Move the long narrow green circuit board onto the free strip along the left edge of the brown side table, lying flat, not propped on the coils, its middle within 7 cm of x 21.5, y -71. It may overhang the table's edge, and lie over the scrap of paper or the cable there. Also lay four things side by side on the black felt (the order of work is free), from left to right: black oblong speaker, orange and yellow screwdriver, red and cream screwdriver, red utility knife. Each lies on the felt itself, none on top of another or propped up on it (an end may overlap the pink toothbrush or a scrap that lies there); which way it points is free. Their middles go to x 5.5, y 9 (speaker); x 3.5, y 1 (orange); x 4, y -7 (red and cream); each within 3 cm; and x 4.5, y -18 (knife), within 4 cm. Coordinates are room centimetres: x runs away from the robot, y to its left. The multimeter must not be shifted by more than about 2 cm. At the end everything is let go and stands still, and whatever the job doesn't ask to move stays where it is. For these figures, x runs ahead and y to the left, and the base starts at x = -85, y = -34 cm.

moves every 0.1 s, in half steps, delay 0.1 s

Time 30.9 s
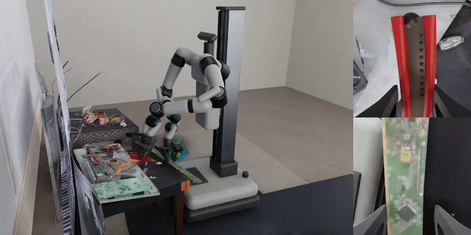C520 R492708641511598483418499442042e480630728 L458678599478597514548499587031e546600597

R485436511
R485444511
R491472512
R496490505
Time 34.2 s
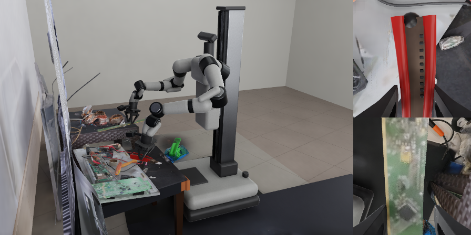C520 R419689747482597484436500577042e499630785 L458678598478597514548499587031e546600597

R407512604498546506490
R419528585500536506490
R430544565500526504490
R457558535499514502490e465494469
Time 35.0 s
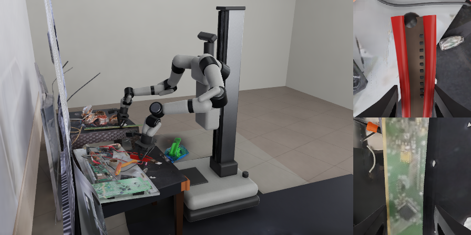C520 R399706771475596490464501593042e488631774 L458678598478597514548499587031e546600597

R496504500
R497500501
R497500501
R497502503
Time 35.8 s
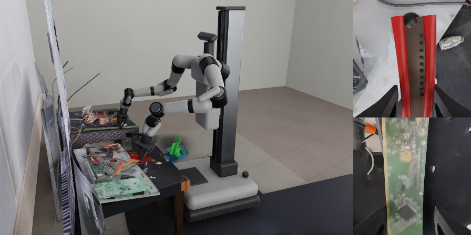C520 R398707771474596490464500593042e487631773 L458678598478597514548499587031e546600597

R500500500500500500517 L505506527
R500500500500500500517 L507512554497500501490
R500500500500500500513 L515524596
L521534619500500500490
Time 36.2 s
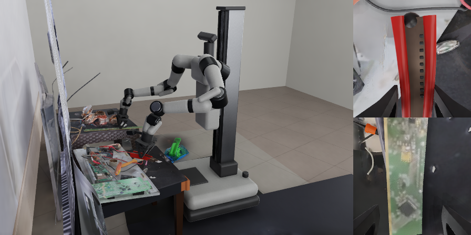C520 R398707771474596490464500593056e488631773 L458678604476597510548502588031e547602598

R507478503 L522538633
R513454505 L520536632500502500490
R521428502499496502500 L521536630
R524416505501494503500 L521536636503500499490
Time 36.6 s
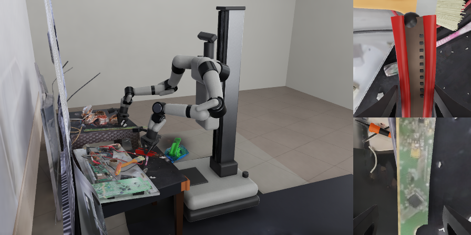C520 R399701770474596490463500593057e490631775 L461685627476597508548505588031e546616603

R530420471499480502500 L520534638502500501490
R535430443497468503500 L520534638
R534440434495466502500 L519540623e496582578
R530448443497470503500 L515548600500500500490
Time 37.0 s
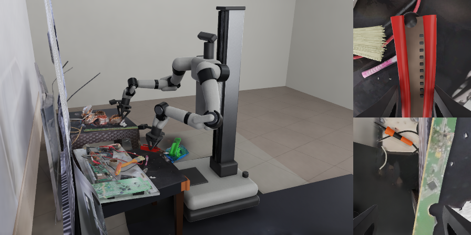C520 R404685762472595485448499586057e494628784 L465692653475597508548505588031e544634615

R523460455497476501500 L515556557
R519470467498482499500e500472522 L513560533
R511484487500492500500 L508548512
R505494498 L503534503
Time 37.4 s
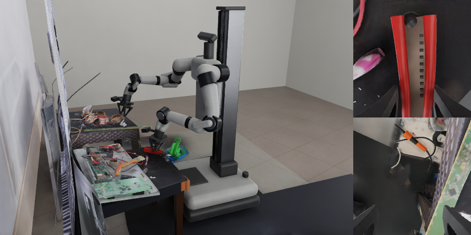C520 R407677753474594479436500577057e495623788 L468703664476597508548505588031e544642624

L502514505e509510510
L503504503e509510510
L505502508
L503502508
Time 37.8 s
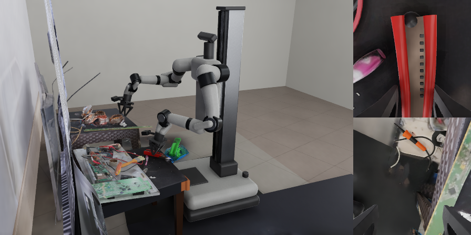C520 R408677753474594479436499577057e496623788 L467705663475597506548507588031e545643625

L504502506
L503500503
hold
hold
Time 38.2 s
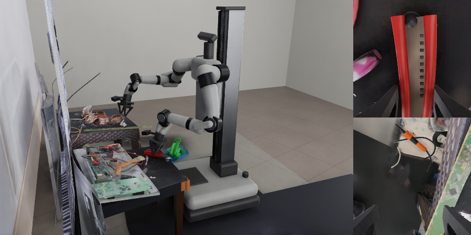C520 R408677753474594479436500577057e496623789 L468705664475597507548506588031e545643625

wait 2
L500500500500500500517
L500502500500500500517
L500502500500500500515
hold
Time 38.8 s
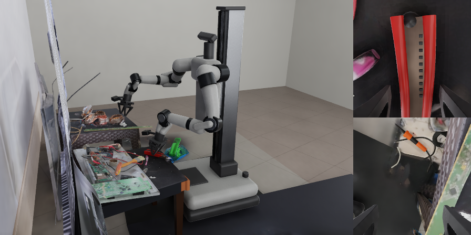C520 R408677753474594479436500577057e496623789 L468705664475597507548506588045e545643625

hold
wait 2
L508470497
L517440496
L511418472501498503500
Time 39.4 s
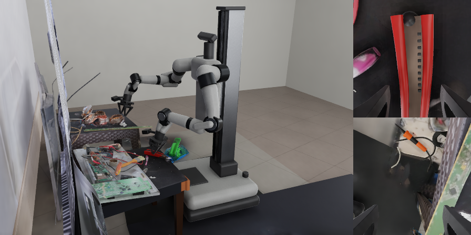C520 R408677753474594479436499577057e496623789 L468701665475597508548505588046e546643625

L509418443500492500500
L491440405499486497500
L472458378497482497500
L461466365499480497500
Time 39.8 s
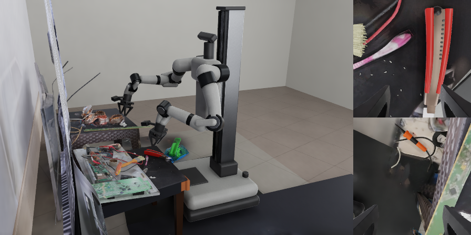C520 R408677753474594479436499577057e496623789 L467687652474596508542504591046e547638618

L468468376501482498500
L465470373500480500500
L463472372501480498500
L464476371503480499500
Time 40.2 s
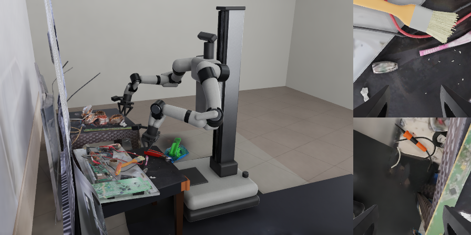C520 R408677753474594479436499577057e496623789 L460682626475597505529502596046e545627608

L458476368501480503500
L459482365497478501500
L461488367498478499500
L463494383500482500500e457440494
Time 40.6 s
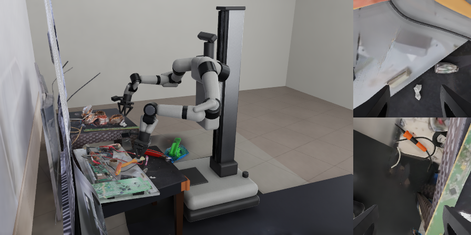C520 R408677753474594479436499577057e496623789 L453679599475597503513500599046e540614603

L463496396501484503500e452448501
L469492424501488503500
L474490445499492502500
L484496481
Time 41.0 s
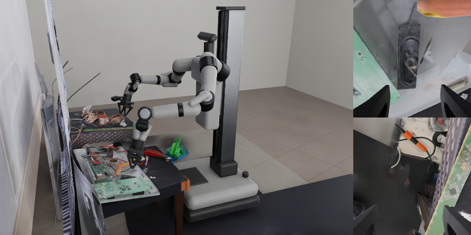C520 R408677753474594479436499577057e496623789 L447679579475597500501500600046e532605602

L491500501
hold
hold
hold
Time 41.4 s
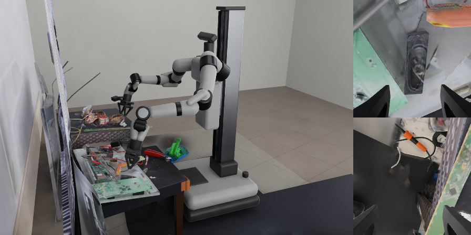C520 R408677753474594479436499577057e496623789 L446678577474597500500500600046e530604603

hold
hold
hold
L485520501500508500500
L471540502500514500500
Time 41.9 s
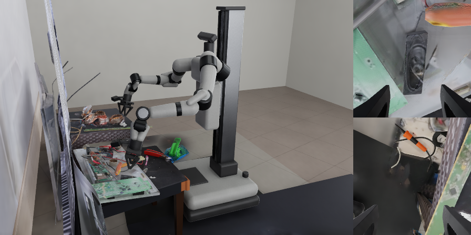C520 R408677753474594479436499577057e496623789 L445679577474597500502500600046e529604604

L478528507501510498500
L482524508
L483526500
L487532501
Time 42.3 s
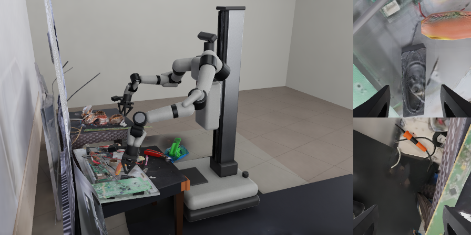C520 R408677753474594479436499577057e496623789 L441686578475597501508501600046e524605607

L493520502
L493516502
L493514497
L494514500
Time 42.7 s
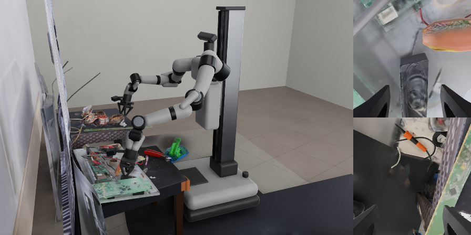C520 R408677753474594479436499577057e496623789 L440691578475597501508501600046e520607610

L493512502
L494512500
L496514499
L496514499
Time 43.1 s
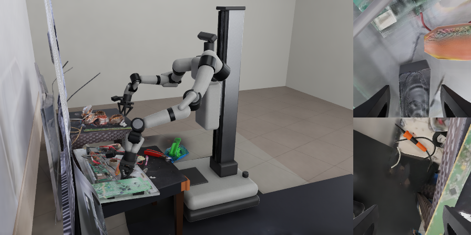C520 R408677753474594479436499577057e496623789 L439694578475597501508501600046e518608612

L497510501
L499504502
hold
hold
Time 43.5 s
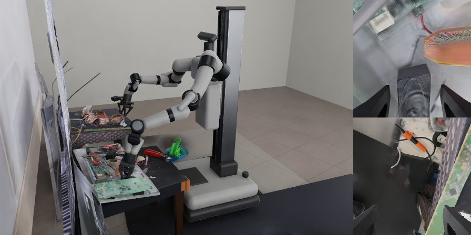C520 R408677753474594479436499577057e496623789 L438695578475597501508501600046e517608613

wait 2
L501498498501498503460
L501500498502500501460
L500500500500500500468
L501500498500498500474
